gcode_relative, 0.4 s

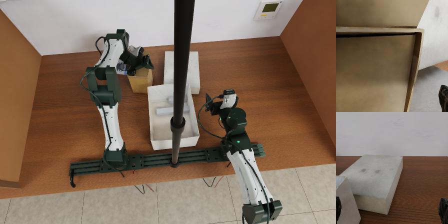R 240 -217 188, 99 12 -8, 12 -99 -5, 93. L 446 109 151, 5 -54 -84, -14 -83 53, 93. Camera -190 34 890, 46 -3 -89, -9 -100 -2

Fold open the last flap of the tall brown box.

T2 G91 G1 X0.0 Y-0.3 Z24.2 A-11.3 B2.4 C-0.3 S93.4
